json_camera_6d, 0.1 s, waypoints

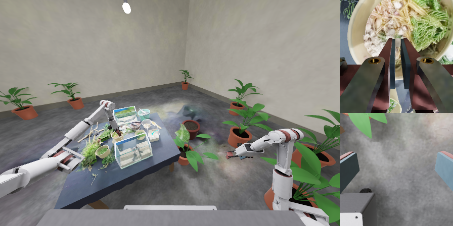R 411 290 614, -1 63 78, 100 3 -2, 78. L -442 188 836, 2 80 60, -54 -50 68, 6. Base. Camera 716, 0 -84 -55
{"right": {"position": [0.411, 0.290, 0.614], "rotation": [0.032, -0.778, 0.627, 0.999, 0.028, -0.016], "gripper": 0.078}, "left": {"position": [-0.442, 0.188, 0.836], "rotation": [-0.840, 0.338, -0.424, -0.542, -0.500, 0.676], "gripper": 0.006}, "base": [0.000, 0.000, 0.000]}

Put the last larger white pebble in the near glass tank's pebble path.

{"right": {"position": [0.411, 0.290, 0.614], "rotation": [0.032, -0.778, 0.628, 0.999, 0.028, -0.016], "gripper": 0.078}, "left": {"position": [-0.443, 0.186, 0.835], "rotation": [-0.838, 0.341, -0.425, -0.545, -0.496, 0.676], "gripper": 0.005}, "base": [0.000, 0.000, 0.001]}
